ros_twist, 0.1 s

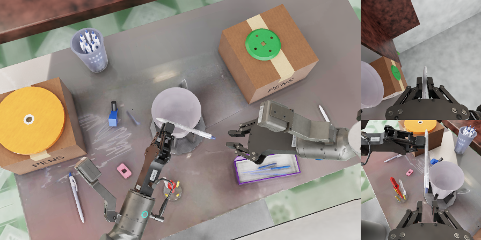R 260 -109 270, 42 71 -57, 86 -51 0, 17. L 321 9 290, 77 -63 12, -36 -27 89, 9. Camera 117 51 1045, 27 -9 -96, -32 -95 0

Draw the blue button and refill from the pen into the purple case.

right_twist: {linear: {x: 0.030, y: 0.054, z: -0.042}, angular: {x: 0.00, y: 0.00, z: 0.00}}
right_gripper: {position: 0.018}
left_twist: {linear: {x: 0.000, y: 0.000, z: 0.000}, angular: {x: 0.00, y: 0.00, z: 0.00}}
left_gripper: {position: 0.000}
